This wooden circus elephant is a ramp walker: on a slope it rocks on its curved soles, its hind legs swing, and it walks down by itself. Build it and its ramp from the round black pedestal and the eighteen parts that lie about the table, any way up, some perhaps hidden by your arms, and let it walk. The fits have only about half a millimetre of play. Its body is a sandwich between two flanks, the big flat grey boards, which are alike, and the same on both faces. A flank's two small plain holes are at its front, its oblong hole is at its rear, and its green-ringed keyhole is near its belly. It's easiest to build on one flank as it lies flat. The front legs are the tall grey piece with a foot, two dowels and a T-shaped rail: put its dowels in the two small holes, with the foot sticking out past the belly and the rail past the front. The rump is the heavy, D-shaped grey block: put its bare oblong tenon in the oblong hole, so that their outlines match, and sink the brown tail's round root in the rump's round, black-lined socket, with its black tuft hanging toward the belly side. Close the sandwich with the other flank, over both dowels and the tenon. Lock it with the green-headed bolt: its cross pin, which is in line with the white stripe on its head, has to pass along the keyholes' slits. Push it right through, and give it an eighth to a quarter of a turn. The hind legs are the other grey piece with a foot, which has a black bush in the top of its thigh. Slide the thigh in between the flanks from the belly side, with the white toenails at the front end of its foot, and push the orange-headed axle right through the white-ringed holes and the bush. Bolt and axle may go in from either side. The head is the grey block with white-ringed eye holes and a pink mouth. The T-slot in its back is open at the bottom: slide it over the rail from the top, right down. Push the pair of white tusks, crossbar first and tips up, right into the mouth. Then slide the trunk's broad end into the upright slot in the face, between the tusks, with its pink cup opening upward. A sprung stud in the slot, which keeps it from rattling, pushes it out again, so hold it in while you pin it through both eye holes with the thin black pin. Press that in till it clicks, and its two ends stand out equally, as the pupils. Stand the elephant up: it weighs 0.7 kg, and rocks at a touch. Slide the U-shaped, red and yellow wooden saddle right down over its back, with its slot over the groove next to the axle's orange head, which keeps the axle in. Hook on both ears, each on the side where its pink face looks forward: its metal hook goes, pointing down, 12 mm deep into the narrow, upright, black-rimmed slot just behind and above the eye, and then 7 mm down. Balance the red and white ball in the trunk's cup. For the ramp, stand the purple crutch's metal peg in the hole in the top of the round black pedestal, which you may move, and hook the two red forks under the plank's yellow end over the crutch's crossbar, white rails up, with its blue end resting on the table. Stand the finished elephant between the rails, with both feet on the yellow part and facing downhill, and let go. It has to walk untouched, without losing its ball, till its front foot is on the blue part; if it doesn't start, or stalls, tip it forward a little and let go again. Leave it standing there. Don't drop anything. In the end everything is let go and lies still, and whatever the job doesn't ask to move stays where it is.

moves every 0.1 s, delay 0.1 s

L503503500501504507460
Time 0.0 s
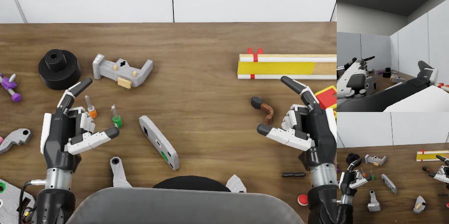C558 R536678363420461545547504588105e552705256 L455674364580457541452495588105e430702259

L507506500502508514460
L509508500503510518460
L510508501504510519476
L510509501503511519487
L510508500503511519500
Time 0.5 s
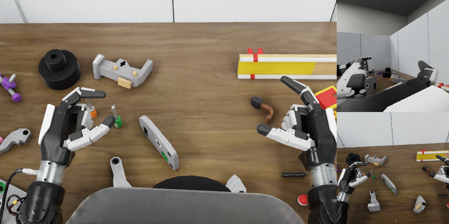C558 R536678363420461545547504588105e552705256 L459677364594479528468479592038e420699263

L510508500503511519500
L510508500503511518500
L510509501503511518500
L510509500503511519500
L510508500503510519500
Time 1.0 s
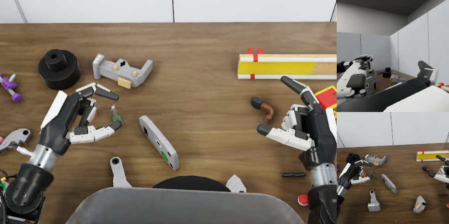C558 R536678363420461545547504588105e552705256 L463680364599508511492466594038e409693271

L509507500503510519500
L510507500503511519500
L510508500503511519500
L510508500503511518500
L510508499503511518500
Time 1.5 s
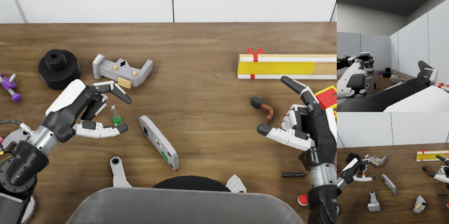C558 R536678363420461545547504588105e552705256 L467683364593537497518462591038e402686280

L510508500503511519500
L510508500503511519500
L510507500503511519500
L509507500503511519500
L509507500503511519500
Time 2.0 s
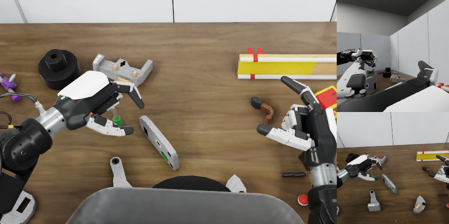C558 R536678363420461545547504588105e552705256 L471687364577562487542465584038e398679289

L510508500503511518500
L510508500503511518500
L510508499503511519500
L510507499503510519500
L510507500503510519500
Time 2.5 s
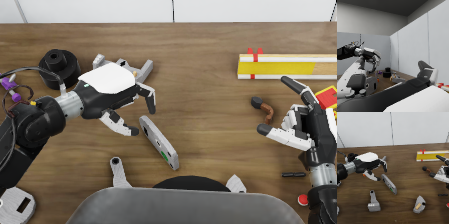C558 R536678363420461545547504588105e552705256 L475691364549585481566478571038e399669301

L510507500503510519500
L510507500503510519500
L509508499502508513500
L507508498501505507500
L505510497500503505500
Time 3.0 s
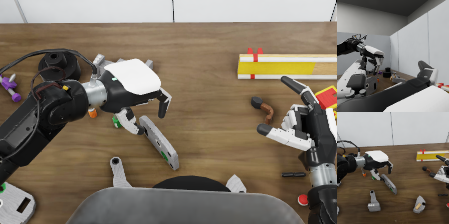C558 R536678363420461545547504588105e552705256 L478693364525595482579491561038e402663310

L503512496499503505500
L503512496499503505500
L503511497500502504500
L502509497500502503500
L502507497e500496503
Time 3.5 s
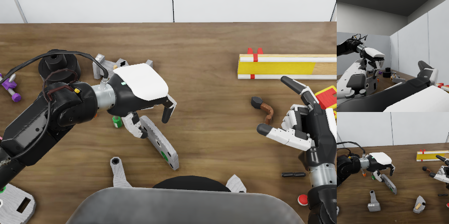C558 R536678363420461545547504588105e552705256 L479696363519597482581495559038e404663311

L501505498e499496502
L500503499
L499502500
L499503500
L499502499
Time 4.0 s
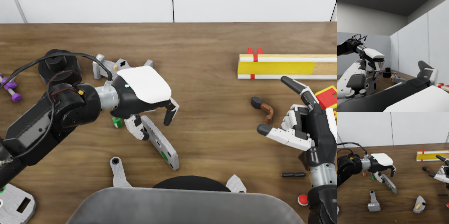C558 R536678363420461545547504588105e552705256 L480697363518597482582496558038e404662311

hold
hold
hold
L501507498
L501511497
L501513497
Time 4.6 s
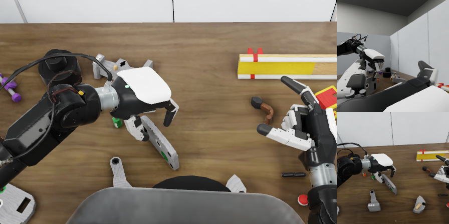C558 R536678363420461545547504588105e552705256 L480698363518597482582496558038e404663311

L501512497
L502509498
L502508498
L502508498500500501500
L501509497
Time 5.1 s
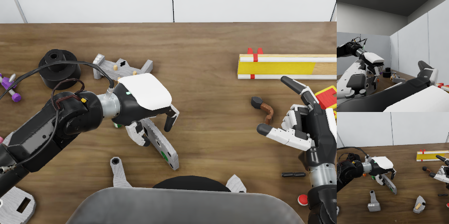C558 R536678363420461545547504588105e552705256 L480703362517597481581497558038e404665310

L501508497
L501505499500500500482
L501503500500500500482
L501501500500500500493
hold
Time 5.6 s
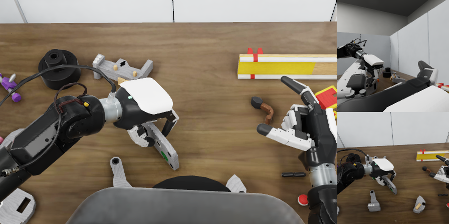C558 R536678363420461545547504588105e552705256 L480705361517597481581497559018e404666309

hold
hold
hold
L500500500500500500491
L500500501501500500491
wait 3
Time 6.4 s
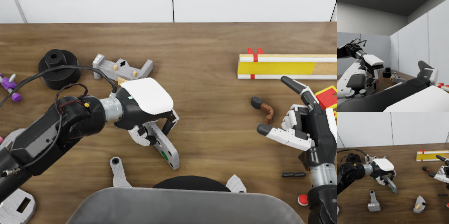C558 R536678363420461545547504588105e552705256 L480705361517597481581497558011e405666309

hold
L500500500500500500493
L500500500500500500493
L500500500500500500494
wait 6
L500486500
L501472500501500501494
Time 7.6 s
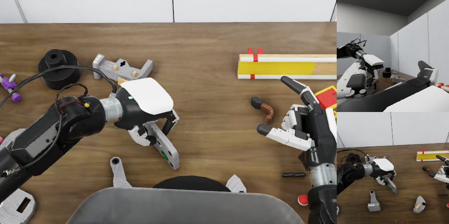C558 R536678363420461545547504588105e552705256 L480705361517597481581498559011e405665310

L505468505508501504494
L509469510515502508494
L511479509517503510494
L512485506517503510494
L513489506516503510494
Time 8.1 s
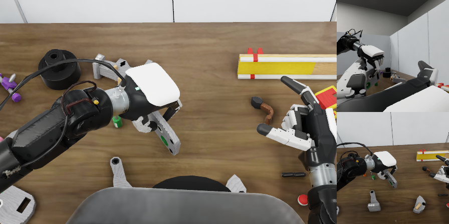C558 R536678363420461545547504588105e552705256 L482694365504600503582495557011e406661314

L514491505516503510494
L514491505516503510494
L514492504515503510494
L514494505515503511494e519509505
L514494506516503511494e520512503
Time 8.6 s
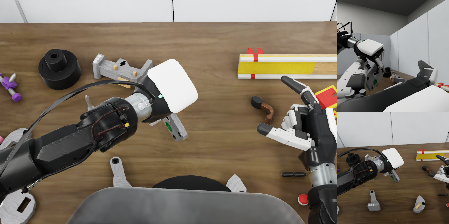C558 R536678363420461545547504588105e552705256 L486690369488595529584494554011e411661317

L515496504515503510494
L514499503515503510494
L513500504515502510494
L513500504515502510494
L512500506515502511494e517512499
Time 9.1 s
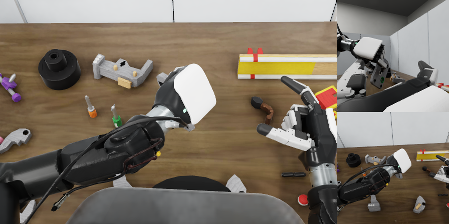C558 R536678363420461545547504588105e552705256 L491688374473576559587493549011e420666318

L511501506515502511494e517513497
L511503506514502511494
L511506505514502511494
L511506506515502511494
L512506507515502511494
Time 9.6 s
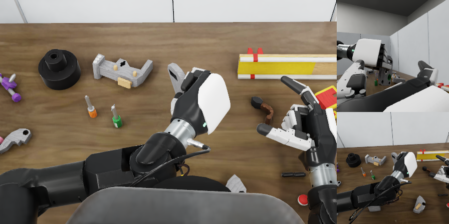C558 R536678363420461545547504588105e552705256 L495686377464553577589495546011e426670317

L511508507514502511494
L511509507515502511494e515513493
L507512505510501507494e512515490
L503518501503500503494
L500516500
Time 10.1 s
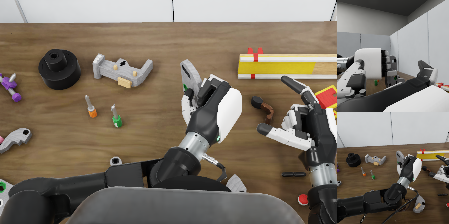C558 R536678363420461545547504588105e552705256 L500690380460528587591498542011e432674315

L501511501501500501494
L502508501
L502507501501500501494e504510492
L501507501502500501494e504511490
L500509500
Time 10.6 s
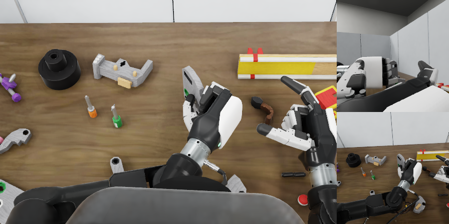C558 R536678363420461545547504588105e552705256 L501694381460524588591498542011e433677312

L499506501
hold
L500498501
L500497501
L501497501
L500498501
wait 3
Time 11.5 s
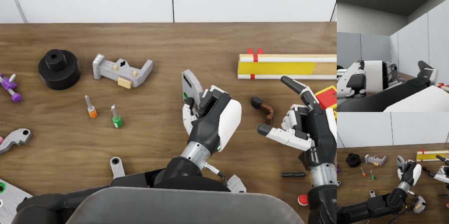C558 R536678363420461545547504588105e552705256 L500696381459525588590499543011e434679310

L500502501
L500506501
L499506500
L499508499
L500509499e503509491
L500508499e503509490
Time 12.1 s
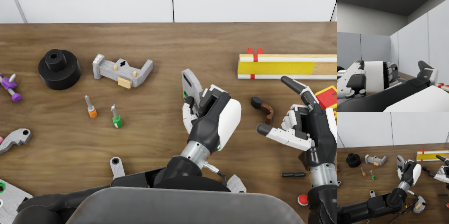C558 R536678363420461545547504588105e552705256 L500696382459524588591498542011e434680310

L499508498
L498505499
L499503499
L500502499
L500503499
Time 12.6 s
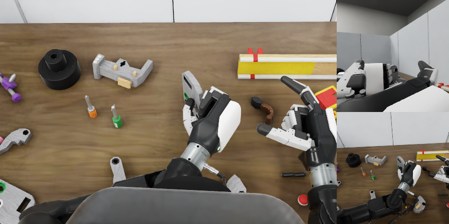C558 R536678363420461545547504588105e552705256 L500698381459524588591498542011e435682308

L500502499
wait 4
L500501500
L500502500
L500502500500500500526
L500501500500500500526
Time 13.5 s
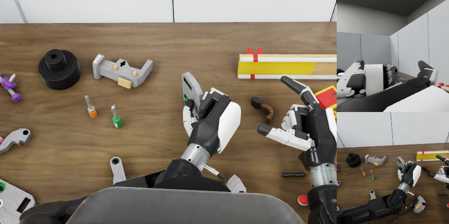C558 R536678363420461545547504588105e552705256 L500699381459525588590499543011e435682308

L500500500500500500515
L500500500500500500505
hold
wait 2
L504498494
L507497488
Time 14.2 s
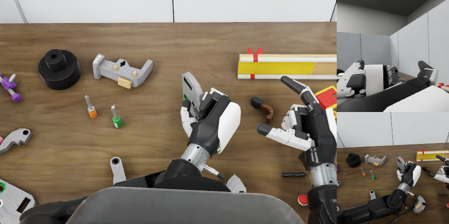C558 R536678363420461545547504588105e552705256 L500699381459524588590499543024e435682307

L507498489
L506499489
L504499490
L505499490
L505499491
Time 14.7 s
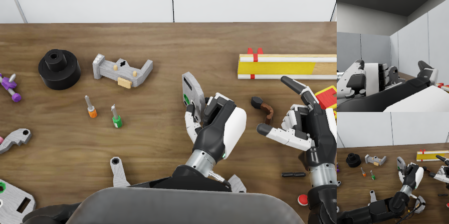C558 R536678363420461545547504588105e552705256 L503697376459524588590498543024e436683307

L504500491
L504499492
L504500492
L503500494
L501501496
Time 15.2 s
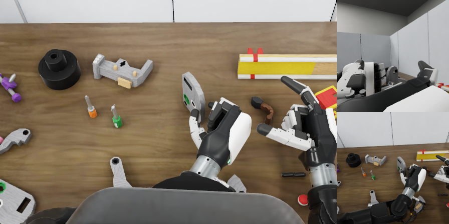C558 R536678363420461545547504588105e552705256 L504696374459524588590498543024e437684306

L500501498
hold
hold
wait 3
R496502503501496496500 L498485499499500499500
R492504506503492492500 L496470499498500497500
